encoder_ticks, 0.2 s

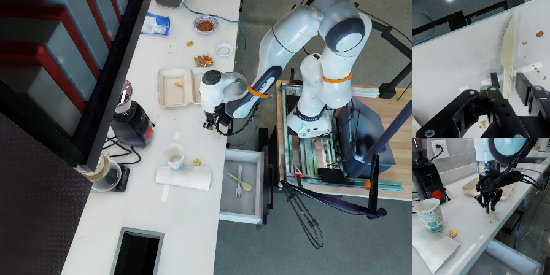R joints 29 2 -15 -144 2 145 35, 447 115 22, -2 0 -100, 38 93 -1, 28. Camera 407 732 1114, 5 -45 -89, -100 -9 -1
2379,2075,1879,412,2066,3702,2441,28

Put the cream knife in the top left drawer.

2379,2101,1880,417,2074,3732,2436,28
